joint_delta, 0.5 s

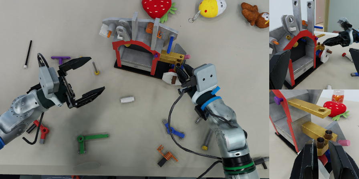R joints -19 -45 6 -12 45 25 15, 360 -171 103, 87 43 -23, 45 -89 1, 20. L joints -33 79 -49 -12 -71 -28 -22, 306 55 180, 45 -89 10, -89 -45 1, 81. Camera 80 -42 663, 36 0 -93, 0 -100 0

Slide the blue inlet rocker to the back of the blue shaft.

R548475464460524495509499 L500500500500500500500501
